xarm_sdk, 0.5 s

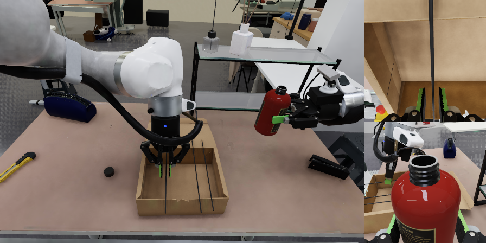R 422 -262 220, 9 97 -23, 100 -9 -1, 70. L 294 45 95, -38 -2 -93, 3 -100 0, 21. Camera -54 20 554, 78 -3 -62, 0 -100 4
right.set_servo_cartesian([421.6, -261.6, 220.4, -177.8, -76.7, 82.5])
right.set_gripper_position(679)
left.set_servo_cartesian([294.4, 45.4, 95.1, 179.9, 22.3, 1.9])
left.set_gripper_position(201)

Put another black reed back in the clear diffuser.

right.set_servo_cartesian([421.6, -261.7, 220.5, -177.9, -76.8, 82.6])
right.set_gripper_position(286)
left.set_servo_cartesian([294.5, 43.8, 88.2, 179.8, 22.3, 1.6])
left.set_gripper_position(4)
